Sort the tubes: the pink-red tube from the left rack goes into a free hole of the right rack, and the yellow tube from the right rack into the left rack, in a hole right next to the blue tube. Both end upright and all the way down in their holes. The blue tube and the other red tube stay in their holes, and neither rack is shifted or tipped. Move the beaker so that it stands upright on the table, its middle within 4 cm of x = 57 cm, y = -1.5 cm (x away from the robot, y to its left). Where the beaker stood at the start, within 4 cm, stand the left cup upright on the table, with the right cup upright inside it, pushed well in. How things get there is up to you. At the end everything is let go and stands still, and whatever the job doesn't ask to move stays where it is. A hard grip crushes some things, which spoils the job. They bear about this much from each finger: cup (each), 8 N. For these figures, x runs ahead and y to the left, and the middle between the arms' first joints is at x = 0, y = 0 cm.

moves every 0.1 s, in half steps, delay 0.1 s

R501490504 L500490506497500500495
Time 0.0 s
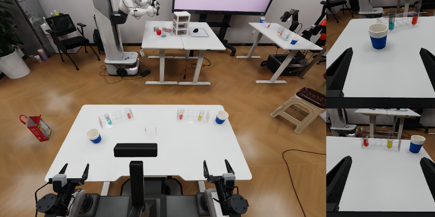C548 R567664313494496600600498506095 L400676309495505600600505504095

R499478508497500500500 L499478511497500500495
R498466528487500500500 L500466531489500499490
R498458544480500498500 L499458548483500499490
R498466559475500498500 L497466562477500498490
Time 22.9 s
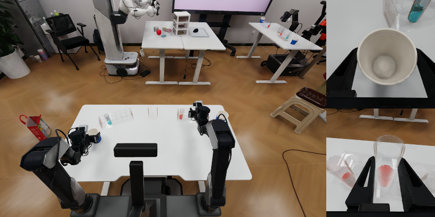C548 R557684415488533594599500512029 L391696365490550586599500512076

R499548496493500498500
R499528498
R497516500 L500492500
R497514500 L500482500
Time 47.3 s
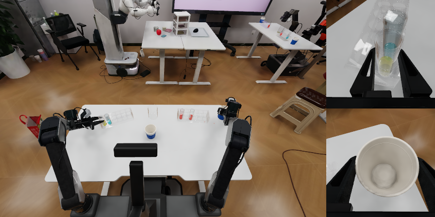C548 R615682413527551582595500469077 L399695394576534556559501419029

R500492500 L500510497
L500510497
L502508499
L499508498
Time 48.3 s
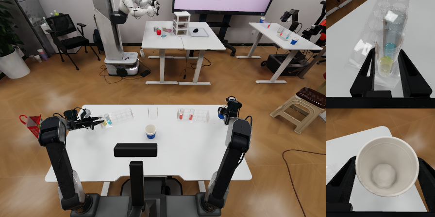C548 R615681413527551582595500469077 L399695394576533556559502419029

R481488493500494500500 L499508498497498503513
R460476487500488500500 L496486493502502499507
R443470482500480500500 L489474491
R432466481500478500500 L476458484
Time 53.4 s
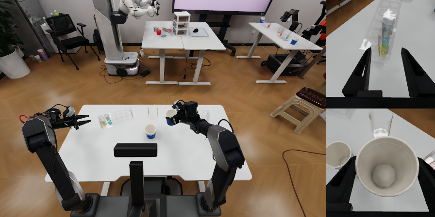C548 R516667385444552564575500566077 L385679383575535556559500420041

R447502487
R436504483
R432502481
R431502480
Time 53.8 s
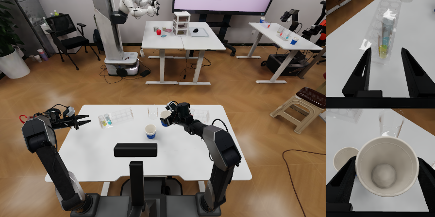C548 R504668382444552564575501566077 L385679383575535556559500420041

R431500480
R432502481
R432504481
R436510483
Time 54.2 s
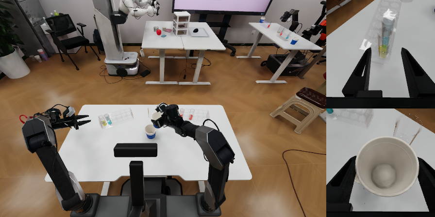C548 R493668380443552564575501566077 L385679383575535556559500420041

R441514482
R460526487
R478536492
R495544497
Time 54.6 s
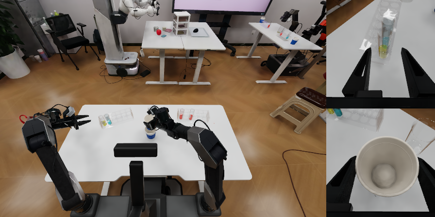C548 R483670377442551564574501567077 L385679383575535556559500420041

R499550498
R502548499
R502546499
R503540497
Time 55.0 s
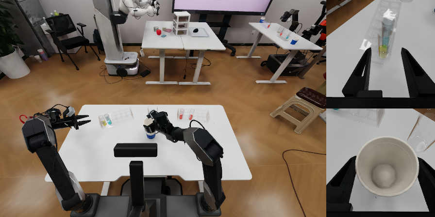C548 R482680377442551564574501567077 L385679383575535556559500420041

R504534499
R503528500
R503524500
R503522500
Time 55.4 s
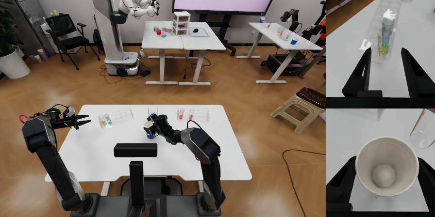C548 R482685377442551564574501567077 L385679383575535556559500420041

R503520500
R503518500
R504518499
R504516499
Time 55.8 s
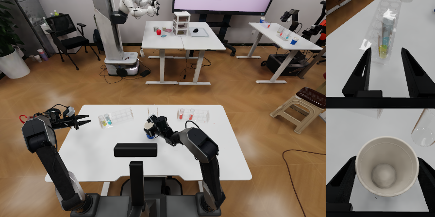C548 R482688377442551564574501567077 L385679383575535556559500420041

R503518500
R503512500
R503508500
hold
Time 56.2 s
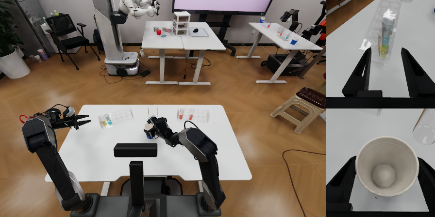C548 R482690376442552563574501567077 L385679383575535556559500420041

hold
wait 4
R503502500500500500511
R503502500500500500511
R508492494500500500507
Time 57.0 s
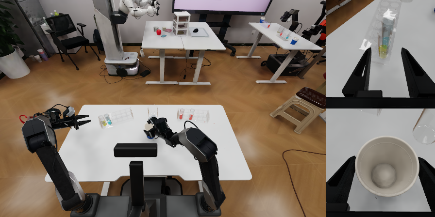C548 R482690376443552563574501567083 L385679383575535556559500420041

R511482488
R520464478
R527452470
R530446467
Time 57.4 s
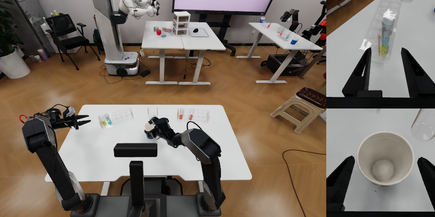C548 R485687373443553563574501567087 L385679383575535556559500420041

R529448466
R530448464
R530448464
R524458472
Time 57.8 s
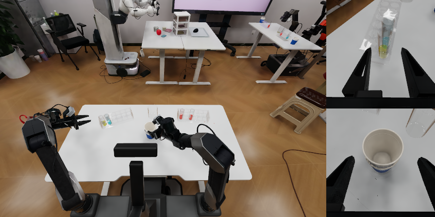C548 R492676366443552563574500567087 L385679383575535556559500420041

R516468479
R507484486
R500496494
hold
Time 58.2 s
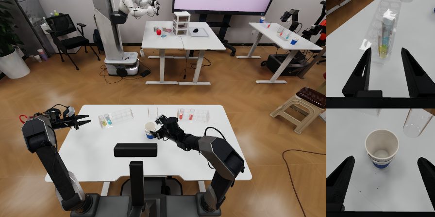C548 R494672364443551564574501567087 L385679383575535556559500420041

hold
hold
hold
hold
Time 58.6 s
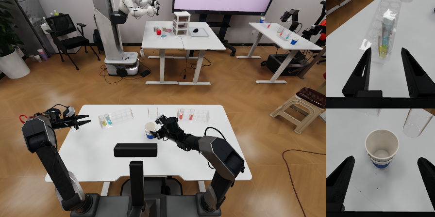C548 R494672364443552564574501567087 L385679383575535556559500420041

hold
hold
hold
hold
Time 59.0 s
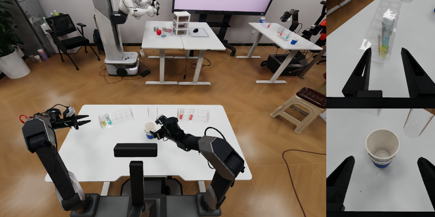C548 R494672364442552563574501567087 L385679383575535556559500420041

hold
hold
hold
hold
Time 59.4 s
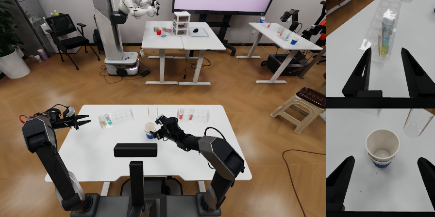C548 R494672364442552563574501567087 L385679383575535556559500420041

done
